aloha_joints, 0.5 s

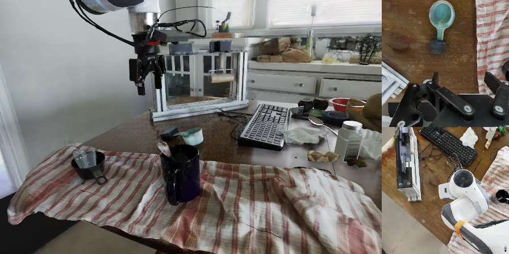R joints 9 21 4 -118 -1 140 -109, 575 125 177, 0 1 -100, -86 -52 0, 84. Camera 290 -533 337, 51 78 -37, 83 -56 -3
[0.148, 0.365, 0.064, -2.067, -0.010, 2.451, -1.910, 1.00]

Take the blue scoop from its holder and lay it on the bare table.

done
